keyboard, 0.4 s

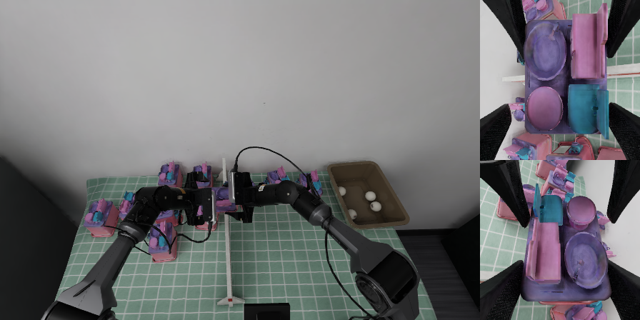R -38 659 414, -74 60 31, -4 -49 87, 77. L -110 659 417, 40 77 49, 5 52 -85, 99. Camera 919, 0 75 66, 100 1 0

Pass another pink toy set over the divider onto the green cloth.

R> d72 f11 w3 k7 e21 j3 x18 L> a18 r37 s23 k2 q3
